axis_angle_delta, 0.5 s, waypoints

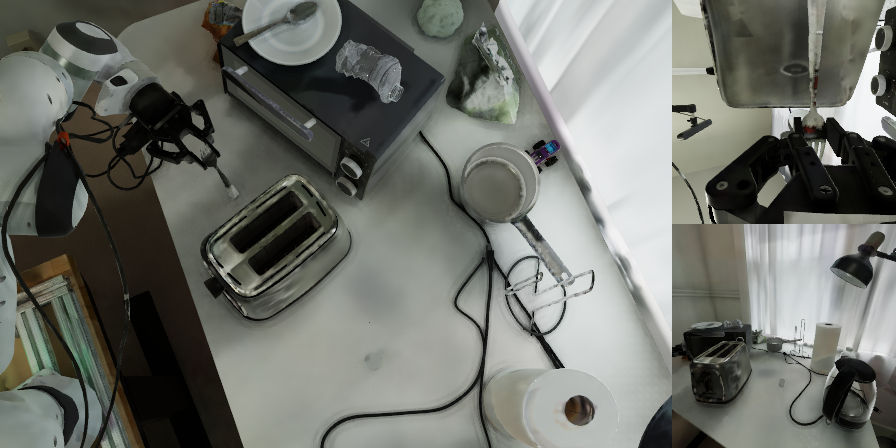R 418 308 163, 37 -93 2, 93 37 -4, 26. Camera 475 -121 1256, 9 20 -98, 91 -41 0

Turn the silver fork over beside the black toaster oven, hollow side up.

position: 0.2 1.3 -0.6; rotation: -0.76 -0.64 0.11 5.6; gripper: 0.0
